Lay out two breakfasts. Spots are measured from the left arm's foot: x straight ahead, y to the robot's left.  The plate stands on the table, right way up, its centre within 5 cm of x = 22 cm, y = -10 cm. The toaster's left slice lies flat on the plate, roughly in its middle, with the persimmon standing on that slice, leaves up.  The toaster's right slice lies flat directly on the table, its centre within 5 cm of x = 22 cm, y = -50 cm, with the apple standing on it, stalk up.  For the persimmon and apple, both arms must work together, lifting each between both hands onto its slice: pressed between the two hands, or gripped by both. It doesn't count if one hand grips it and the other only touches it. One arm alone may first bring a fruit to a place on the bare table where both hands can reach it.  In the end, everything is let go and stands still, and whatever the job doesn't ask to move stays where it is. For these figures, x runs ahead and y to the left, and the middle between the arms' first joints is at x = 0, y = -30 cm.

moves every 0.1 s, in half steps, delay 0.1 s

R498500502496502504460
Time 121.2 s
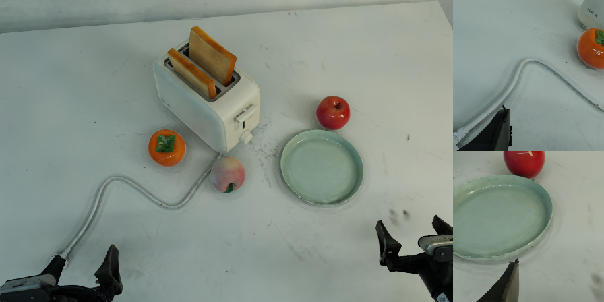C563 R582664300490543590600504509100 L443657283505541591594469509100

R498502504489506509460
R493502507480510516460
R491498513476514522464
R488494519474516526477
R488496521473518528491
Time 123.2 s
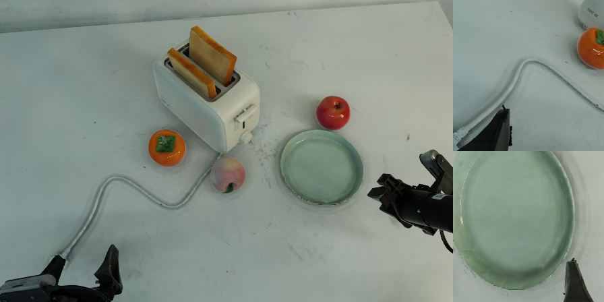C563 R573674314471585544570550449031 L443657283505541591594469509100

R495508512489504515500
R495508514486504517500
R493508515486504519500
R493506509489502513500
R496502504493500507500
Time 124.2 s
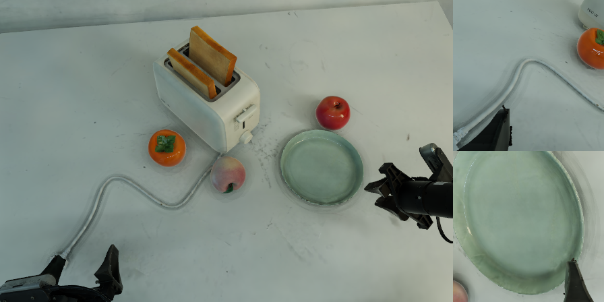C563 R573676317464585537561552441029 L443657283505541591594469509100

R482534518500500502495
R478542520
R478544516
R483540512
R487534509
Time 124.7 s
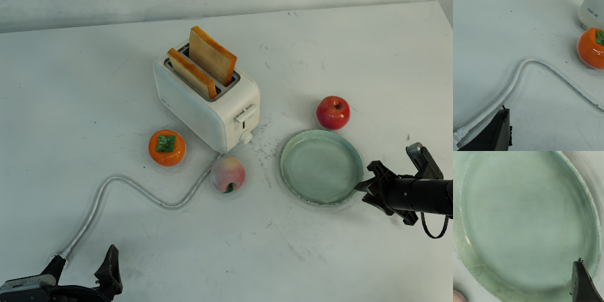C563 R569682320462585537560553440023 L443657283505541591594469509100

R489528505
R492526501
R494520499
R494520497
R494520499
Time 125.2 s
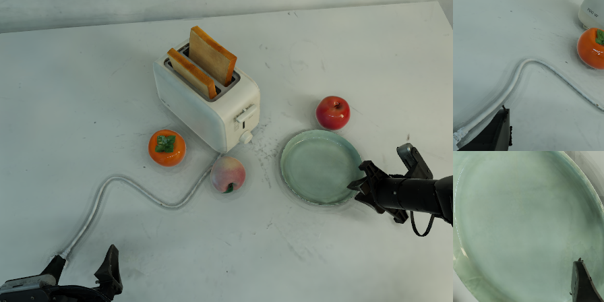C563 R567686323462585538560553440023 L443657283505541591594469509100

R492522499
R494518497
R496514496500498498478
R499510494500498498478
R499508492498498498492
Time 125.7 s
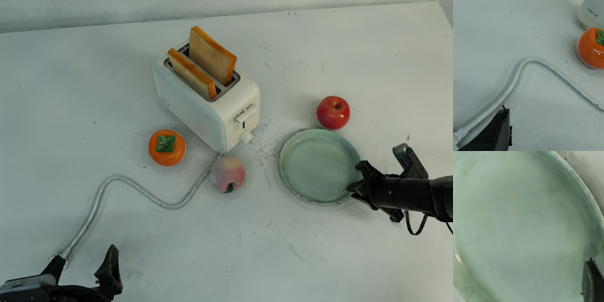C563 R567688324463585538560553440007 L443657283505541591594469509100

R499506492498500498495
R499506492498500498495
R499506492498500498495
R499506492
R499506492
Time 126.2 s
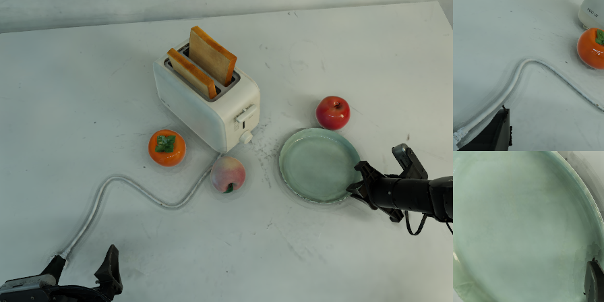C563 R567689324463585538561553441006 L443657283505541591594469509100

R499506492
R499506492
R499506492
R499506492
R499506492
R499504492
R499504492
R499504492
R499504492
R499504492
R499504492
R499494492
R499484492
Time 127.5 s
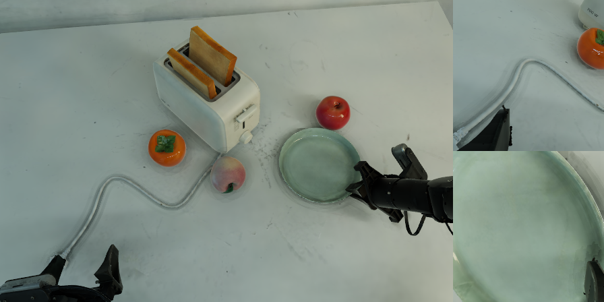C563 R566689324464585538560553440006 L443657283505541591594469509100

R495460493498496502495
R488436497502492502495
R467410491504484502495
R451396485504476500495
R428398471504468500495
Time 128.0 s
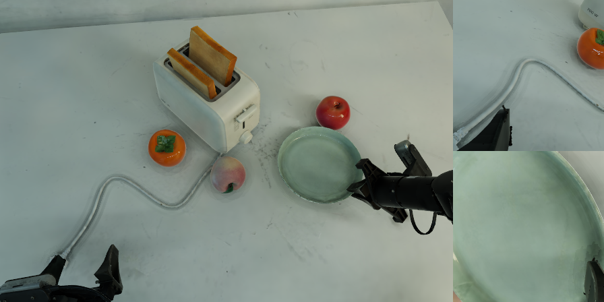C563 R563680321462585536562552441006 L443657283505541591594469509100

R413404462502462498495
R413422466502464498495
R418436472504468498495
R424446477504470500495
R449458489506480501495
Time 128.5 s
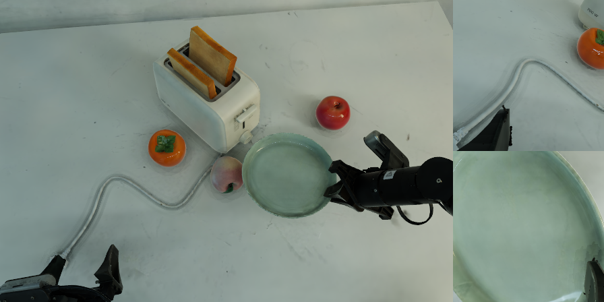C563 R546666312455586523575551457006 L443657283505541591594469509100

R447464489506480501495
R435466488506478501495
R421464485506476503495
R442472493506484503495
R443480491504484502495
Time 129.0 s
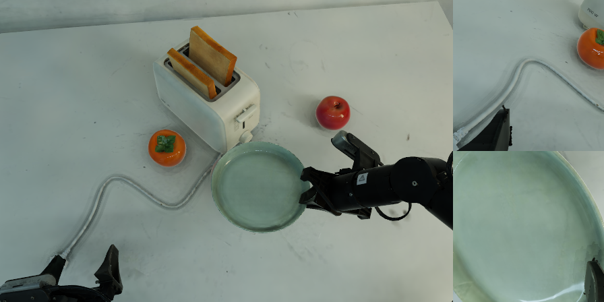C563 R533661307451586517580552470006 L443657283505541591594469509100

R433486490506480503495
R417486488506478503495
R440484498508486503495
R438488500508486503495
R430494498508484503495
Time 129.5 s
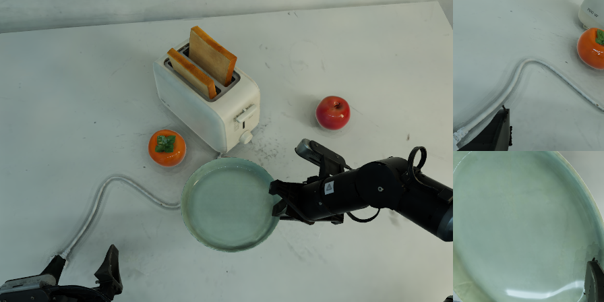C563 R521662302450586509584551480005 L443657283505541591594469509100

R414498492508482505495
R411504490508482505495
R411508490508484505495
R410510492508484505495
R410514492507484507495
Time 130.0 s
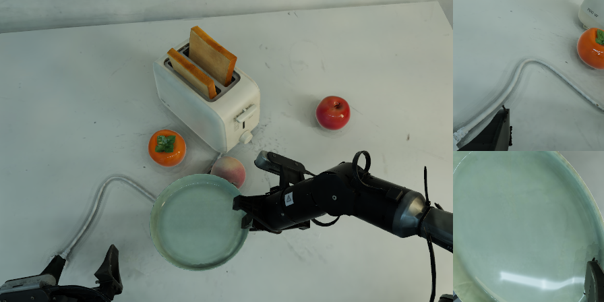C563 R506666297450587502586550491005 L443657283505541591594469509100

R410518492507486507495
R410520492507486507495
R412524492505486509495
R412526494505486509496
R414526494505486509495
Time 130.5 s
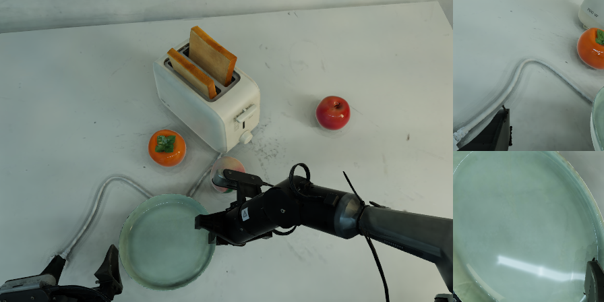C563 R490675292451587497587549501005 L443657283505541591594469509100

R426532497507488509495
R438538500507490509495
R455536506505494509496
R469530511505498509495
R477516514505500509496
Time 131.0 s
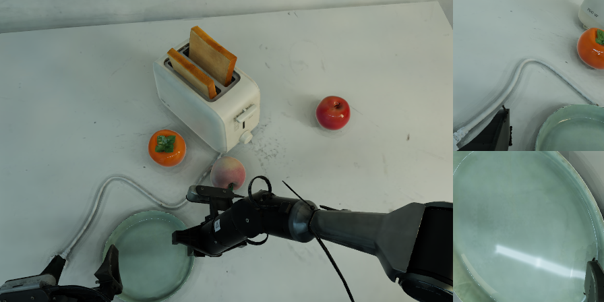C563 R480687289450587494586550507005 L443657283505541591594469509100

R483512512505500507495
R489508507
R493504505
R498504504502500500516
R498504504502500500516
